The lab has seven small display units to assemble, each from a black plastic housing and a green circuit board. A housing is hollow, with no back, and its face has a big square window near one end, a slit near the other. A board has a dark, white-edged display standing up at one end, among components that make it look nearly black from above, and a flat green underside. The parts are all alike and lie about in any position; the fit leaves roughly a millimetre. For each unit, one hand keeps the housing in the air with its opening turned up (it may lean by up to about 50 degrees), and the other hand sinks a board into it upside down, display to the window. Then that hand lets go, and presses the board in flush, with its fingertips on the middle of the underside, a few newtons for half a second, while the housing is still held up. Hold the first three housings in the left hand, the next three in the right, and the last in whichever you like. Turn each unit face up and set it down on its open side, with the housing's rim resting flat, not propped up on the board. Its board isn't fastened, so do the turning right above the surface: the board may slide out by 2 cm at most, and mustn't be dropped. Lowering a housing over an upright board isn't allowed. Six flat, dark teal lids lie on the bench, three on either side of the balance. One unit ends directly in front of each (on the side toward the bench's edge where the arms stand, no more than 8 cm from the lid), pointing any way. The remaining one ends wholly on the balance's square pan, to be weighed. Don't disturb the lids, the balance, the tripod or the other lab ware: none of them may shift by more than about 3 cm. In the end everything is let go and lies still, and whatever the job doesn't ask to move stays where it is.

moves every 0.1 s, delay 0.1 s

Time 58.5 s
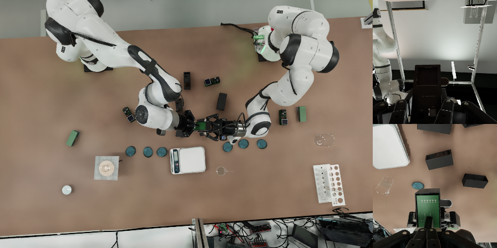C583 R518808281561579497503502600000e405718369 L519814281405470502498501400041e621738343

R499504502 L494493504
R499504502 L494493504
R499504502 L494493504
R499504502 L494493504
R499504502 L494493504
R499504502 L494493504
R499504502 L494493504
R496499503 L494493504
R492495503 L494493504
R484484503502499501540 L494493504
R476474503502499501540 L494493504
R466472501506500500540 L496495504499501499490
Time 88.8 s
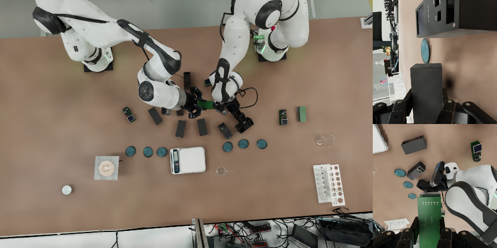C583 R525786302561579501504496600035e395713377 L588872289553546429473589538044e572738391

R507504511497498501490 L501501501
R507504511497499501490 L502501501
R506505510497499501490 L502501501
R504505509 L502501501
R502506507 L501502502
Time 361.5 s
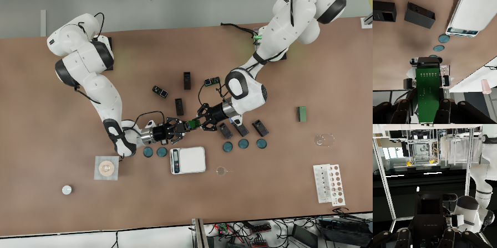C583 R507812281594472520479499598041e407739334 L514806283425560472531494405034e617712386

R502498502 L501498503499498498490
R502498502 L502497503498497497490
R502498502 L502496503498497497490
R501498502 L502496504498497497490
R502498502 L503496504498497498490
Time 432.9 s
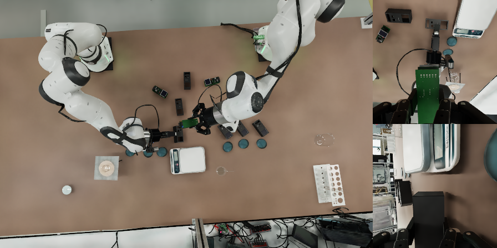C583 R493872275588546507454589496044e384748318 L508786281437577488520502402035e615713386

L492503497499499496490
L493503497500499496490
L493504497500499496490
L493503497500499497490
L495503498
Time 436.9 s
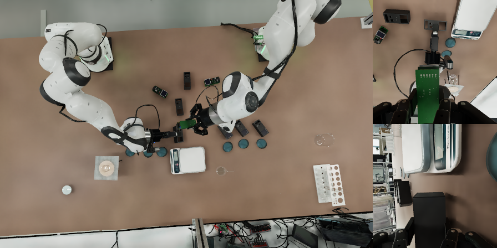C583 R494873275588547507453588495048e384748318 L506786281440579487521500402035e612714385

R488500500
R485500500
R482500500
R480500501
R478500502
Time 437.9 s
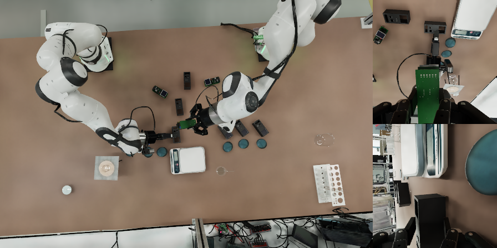C583 R486873272588547507453588495048e381747319 L506786281440579487521500402035e612714385

R474487506
R475482506
R477477506
R483467506
R488457507
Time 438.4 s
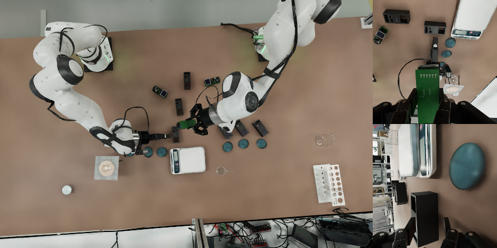C583 R477872272587549506451587495048e378743321 L506786281440579487521500402035e612714385

R495448508501500499525
R499443509501500500525
R506449510500501505523
R511457512499502510514
R516473512497504517505
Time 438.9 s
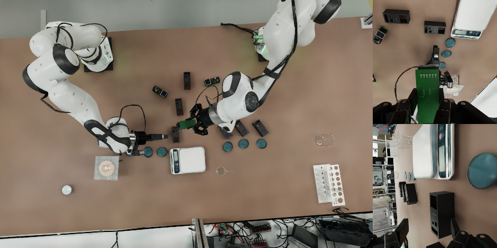C583 R476859270586550505450587496072e378734328 L506786281440579487521500402035e612714385

R520486512496506522500
R523493511494506525500
R523496510493507525500
R521496506490507524500
R518496501488507522500
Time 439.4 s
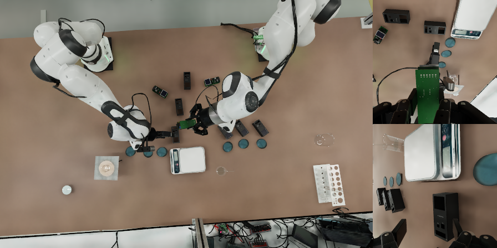C583 R483856272569572496427569495074e389728338 L506786281440579487521500402035e612714385

R514497498485507520500
R510498497483507518500
R506499499482507517500
R502500503480507516500
R498502511480506516500
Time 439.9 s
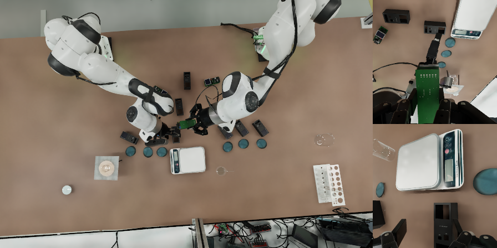C583 R488857270549584477413548490074e401728344 L506786281440579487521500402035e612714385

R496504516483505513500
R495501516486504511500
R492507517489504511500
R493504516491504510500
R492512518493504511500
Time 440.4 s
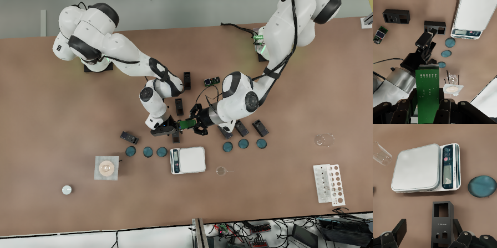C583 R489856274532583455405528486074e419729364 L506786281440579487521500402035e612714385

R496510518493504510500
R496511514495503509500
R495513515495504510500
R493516515497504511500
R491516515497504512500
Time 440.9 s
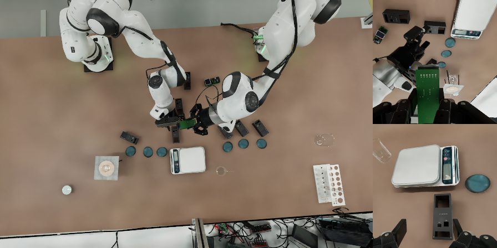C583 R491856281522582447403518486074e431735387 L506786281440579487521500402035e612714385

R491516513497503511500
R490517510497503510500
R487517505498503509500
R486516504499503508500
R486516504500503508500
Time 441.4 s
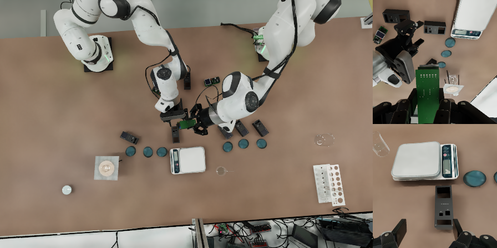C583 R492857286514581443401508487074e436744406 L506786281440579487521500402035e612714385

R488515506501503508500
R489515507501503508500
R489515505501503506500
R489515502501503505500
R489515500502502504500
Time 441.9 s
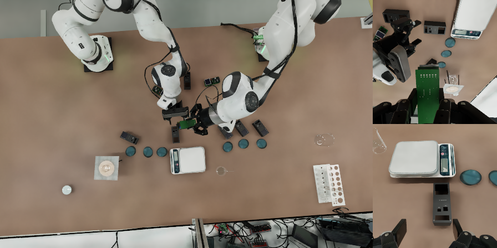C583 R492857289509580441401502488074e437749413 L506786281440579487521500402035e612714385

R488515498503502503500
R489514499503502503500
R490514499503502503500
R491512499503502502500
R494509498
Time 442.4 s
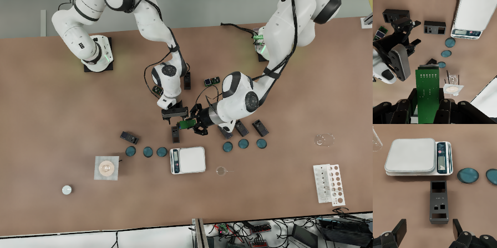C583 R490859289506581442401500490074e438751414 L506786281440579487521500402035e612714385

R497506499
R501504501
R503502502
R504501502
R503500502
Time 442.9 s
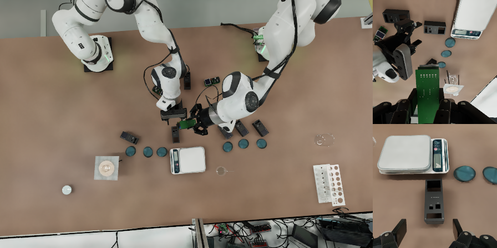C583 R489861288505582443400499491074e438752413 L506786281440579487521500402035e612714385

hold
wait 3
R499502497
R498504493
R498510486
R497514478499499500500
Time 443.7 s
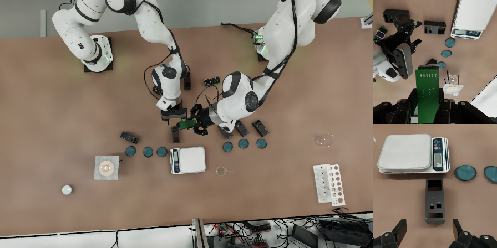C583 R489862288504582443400499491074e439752411 L506786281440579487521500402035e612714385

R498517474
R499518472498497500500
R501518474498497500500
R503517477498497500500
R504512484498497500500
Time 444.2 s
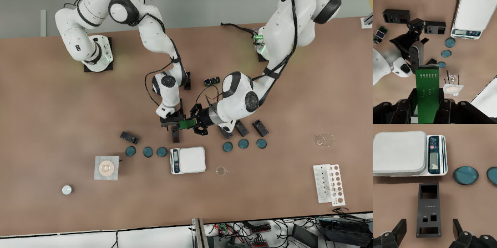C583 R487869280504583444400500492074e443754402 L506786281440579487521500402035e612714385

R504511487498497500500
R504509489497498500500
R503509490497498500500
R502508490497498501500
R502508490497498501500
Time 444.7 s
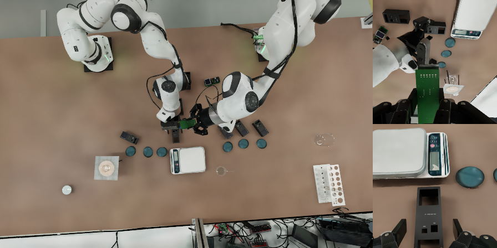C583 R488873276505583445400501492074e445756396 L506786281440579487521500402035e612714385

R501507489497498501500
R501507489497497501500
R501505491497497501500
R501504492497498501500
R501502494497498501500
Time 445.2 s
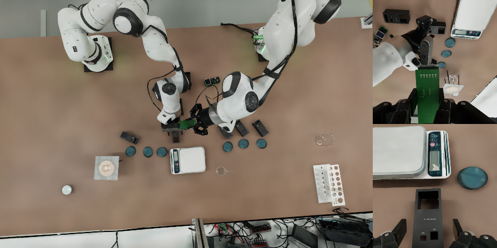C583 R488875274505583444400500491074e446758394 L506786281440579487521500402035e612714385

R501501495497498501500e502504498
R500501496498498501500e501503498
R500500496498498501500
R500500496498498501500
R500500497498498501500
